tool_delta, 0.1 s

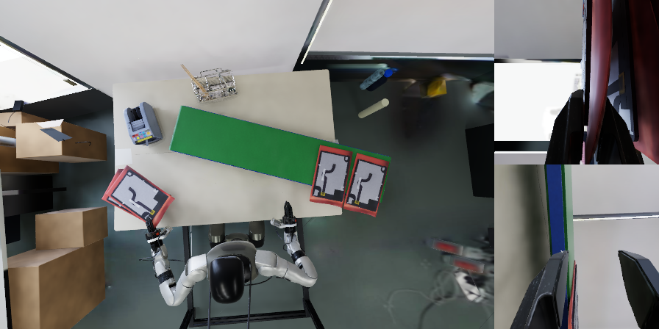R 201 1084 -130, -10 -3 100, 1 -100 -3, 40. L -455 1054 -194, -34 2 94, 2 100 -2, 7. Camera 1199, 0 100 6, 100 0 0

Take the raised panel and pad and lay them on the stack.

R412491478502475499499 L466500507502490502493
